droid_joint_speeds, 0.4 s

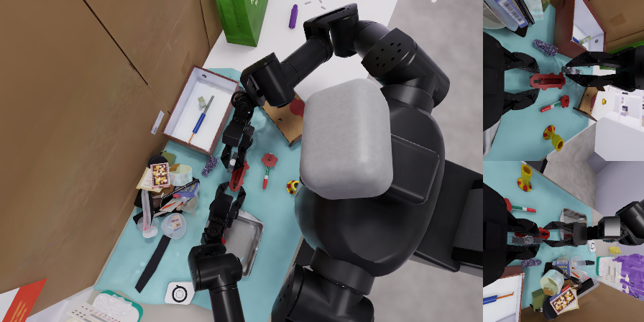R joints -33 -44 58 -130 -17 52 45, 291 22 127, -7 65 -75, 100 8 -2, 18. L joints -2 61 -43 -122 17 21 -35, 258 71 50, 5 -74 -67, -100 -9 2, 42. Camera 199 141 1059, 7 -16 -98, -91 -41 0

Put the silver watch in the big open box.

[-0.50, 0.12, -0.05, 0.44, 0.18, 0.17, 0.53, 1.00, 0.29, 0.63, 0.25, -0.21, 0.37, -0.36, 0.14, 1.00]
